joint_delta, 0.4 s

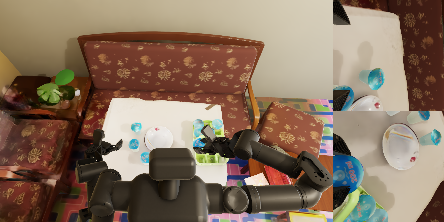R joints 76 -93 -69 -145 -93 46 -14, 345 -167 159, 38 44 -82, 76 -65 1, 55. L joints 21 12 28 -153 -6 73 -49, 375 328 150, 78 -23 -58, -26 -96 3, 108. Camera -140 2 1232, 55 2 -84, 4 -100 0

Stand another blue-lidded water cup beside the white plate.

R533382516480416432352487
